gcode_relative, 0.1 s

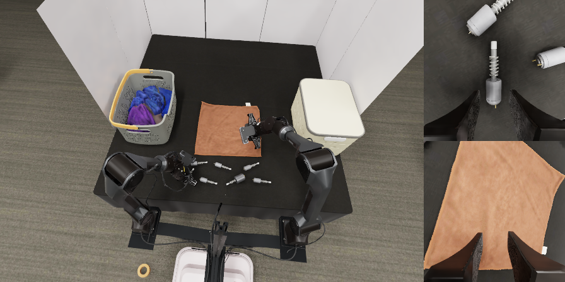R 415 -100 116, 34 39 -86, 84 27 46, 30. L 199 175 33, 15 -9 -98, -50 -87 0, 37. Camera -198 22 1031, 52 3 -85, 7 -100 0

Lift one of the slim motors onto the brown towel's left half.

T1 G91 G1 X0.0 Y0.0 Z0.0 A0.0 B0.0 C0.0 S29.7
T2 G91 G1 X-0.1 Y0.1 Z-3.2 A0.0 B0.0 C0.0 S36.0
